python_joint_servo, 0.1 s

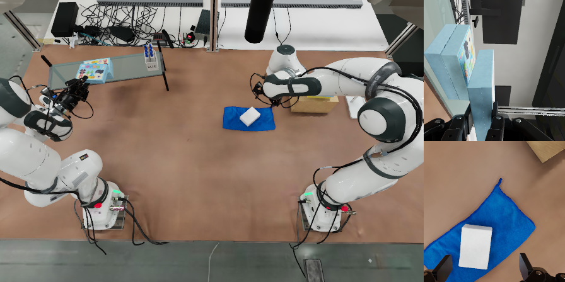R joints 17 9 11 -128 -1 137 69, 465 -264 153, -3 1 -100, -64 -77 1, 88. L joints 38 1 -2 -157 -117 100 69, 507 618 256, 91 -42 -1, 2 4 100, 27. Camera -204 25 1159, 40 -2 -91, 1 -100 2
right.servo_j([0.301, 0.149, 0.199, -2.241, -0.020, 2.388, 1.206])
right.gripper.move(0.088)
left.servo_j([0.666, 0.018, -0.032, -2.745, -2.035, 1.746, 1.208])
left.gripper.move(0.027)

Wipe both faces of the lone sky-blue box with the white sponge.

right.servo_j([0.347, 0.213, 0.201, -2.220, -0.068, 2.440, 1.357])
left.servo_j([0.636, -0.067, -0.059, -2.816, -2.015, 1.741, 1.230])
left.gripper.move(0.000)
